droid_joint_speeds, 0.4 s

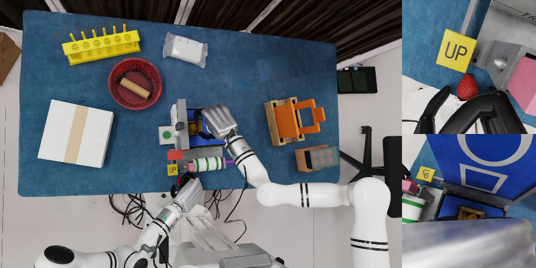R joints 79 -95 24 -94 1 58 -60, 426 50 124, -18 47 -87, 93 36 0, 32, tips -11 96 120, -29 122 146, -26 72 85, -38 80 64, -56 81 57. L joints -26 -99 4 -105 77 52 95, 237 82 22, 1 0 -100, 43 -90 1, 55, tips 27 89 121, 48 139 139, 41 79 83, 54 82 67, 68 86 54. Camera 348 258 949, 6 -25 -97, 0 -97 25

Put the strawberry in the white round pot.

[0.00, 0.00, 0.00, 0.00, 0.00, 0.00, 0.00, 0.61, 0.000, 0.000, 0.000, 0.000, 0.000, 0.000, 0.000, 0.000, 0.000, 0.000, 0.000, 0.000, 0.000, 0.000, 0.000, 0.00, -0.02, 0.00, 0.05, 0.01, -0.01, -0.03, 0.48, 0.000, 0.000, 0.000, 0.000, 0.000, 0.000, 0.000, 0.000, 0.000, 0.000, 0.000, 0.000, 0.000, 0.000, 0.000]
